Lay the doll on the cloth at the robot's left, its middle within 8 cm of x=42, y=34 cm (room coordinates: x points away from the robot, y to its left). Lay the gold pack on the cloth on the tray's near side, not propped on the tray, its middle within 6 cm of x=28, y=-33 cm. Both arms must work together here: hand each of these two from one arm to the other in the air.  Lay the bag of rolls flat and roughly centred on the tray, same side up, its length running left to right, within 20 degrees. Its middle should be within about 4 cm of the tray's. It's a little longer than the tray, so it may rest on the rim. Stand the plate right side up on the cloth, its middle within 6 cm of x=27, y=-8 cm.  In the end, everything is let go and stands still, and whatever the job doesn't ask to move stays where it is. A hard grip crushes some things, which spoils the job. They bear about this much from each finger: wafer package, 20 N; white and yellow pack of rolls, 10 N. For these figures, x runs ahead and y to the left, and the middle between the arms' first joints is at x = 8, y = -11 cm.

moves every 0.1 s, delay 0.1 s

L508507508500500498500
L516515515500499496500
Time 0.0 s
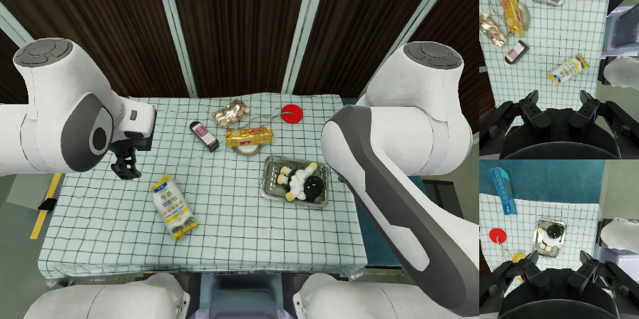C566 R562642309500600499501499400085e563556193 L437640313500600500499500400085e439555195

L525523523500499494500
L533531528499498493500
L536535530498498492500
L537536531498497492500
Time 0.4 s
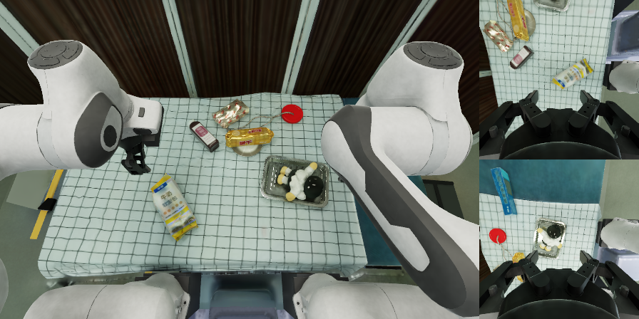C566 R562642309500600499501499400085e563556193 L442644318505600502499502400085e439553200

L536534532498497492500
L535532533498496492500
L527523525498497494500
L527523525498497494500
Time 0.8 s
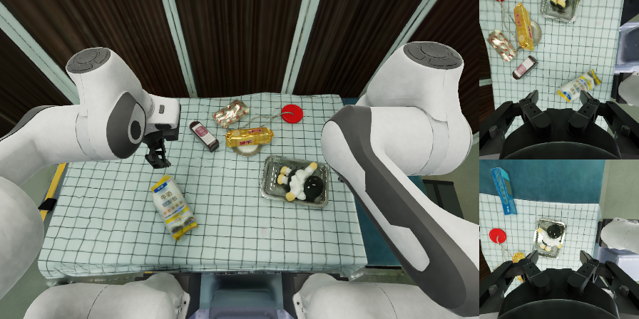C566 R562642309500600499501499400085e563556193 L451653326512599502501502400085e438549213

L529524527499497494500
L533527530499497493500
L526522523499497494500
L527525525498498494500
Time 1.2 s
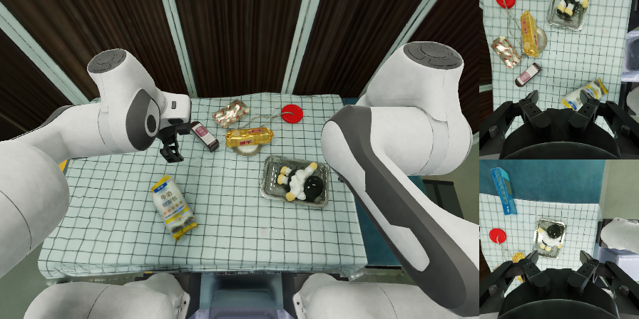C566 R562642309500600499501499400085e563556193 L459660333518598502503502400085e439548225

L528526527499498494500
L532529531499498493500
L526524524499499494500
L527526525499499494500
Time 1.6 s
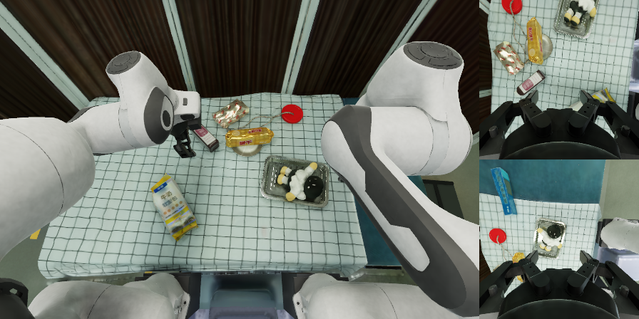C566 R562642309500600499501499400085e563556193 L466666340523597502506501400085e440548235

L528527527500499493500
L531529531500499492500
L524524524500500494500
L525526525500500495500
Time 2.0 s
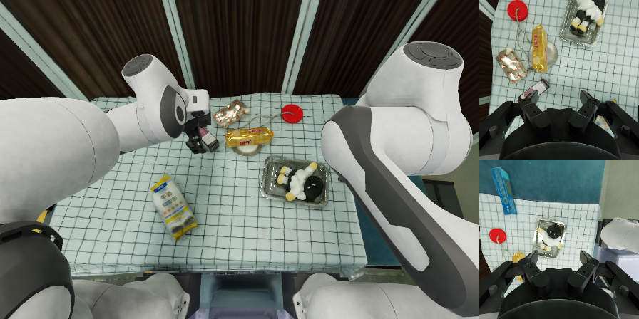C566 R562642309500600499501499400085e563556193 L473673346529596503508500400085e442549246

L528527528500500494500
L532529531500499493500
L526525525500500494500
L525527525500500495500
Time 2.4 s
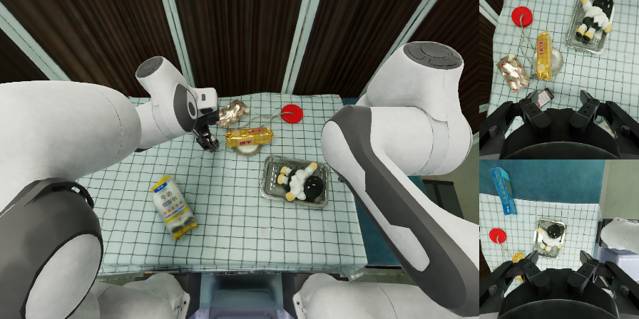C566 R562642309500600499501499400085e563556193 L481679352534594503509500400085e445552256

L524526524500500495500
L524524524501499494500
L523522523501499495500
L518519519501500496500
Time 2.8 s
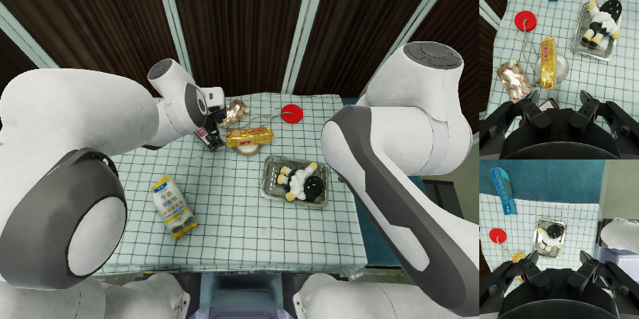C566 R562642309500600499501499400085e563556193 L486684357537593503510499400085e446556263

L515517516501500496500
L513514514501500497500
L512512512501500497500
L511511511
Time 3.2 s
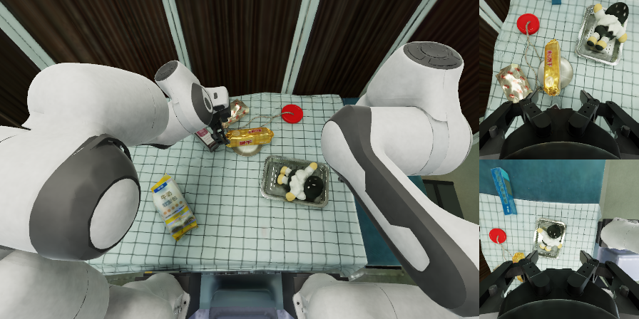C566 R562642309500600499501499400085e563556193 L489687361540592503510499401085e448558268

L511511511501500497500
L510511511
L510512510
L508511509
